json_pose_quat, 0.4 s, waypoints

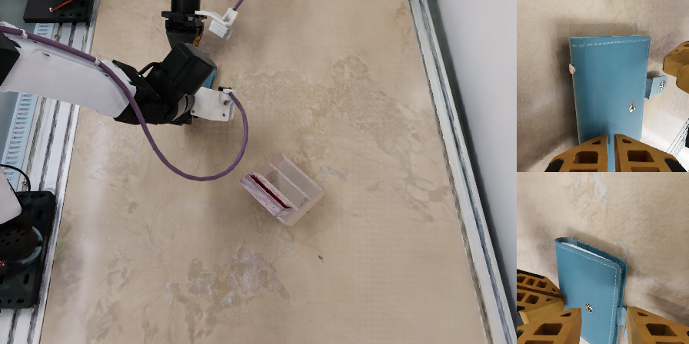R 270 -3 36, 13 68 -72, -16 -70 -69, 27. L 251 83 31, -11 -67 -73, -15 -72 68, 0. Camera 382 -537 753, 2 44 -90, 100 -3 1
{"right": {"position": [0.270, -0.003, 0.036], "rotation": [0.373, -0.922, 0.102, -0.032], "gripper": 0.027}, "left": {"position": [0.251, 0.083, 0.031], "rotation": [0.365, 0.926, -0.090, -0.024], "gripper": 0.000}}

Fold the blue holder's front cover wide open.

{"right": {"position": [0.269, -0.002, 0.027], "rotation": [0.377, -0.917, 0.122, -0.044], "gripper": 0.026}, "left": {"position": [0.245, 0.088, 0.023], "rotation": [0.354, 0.931, -0.081, -0.036]}}
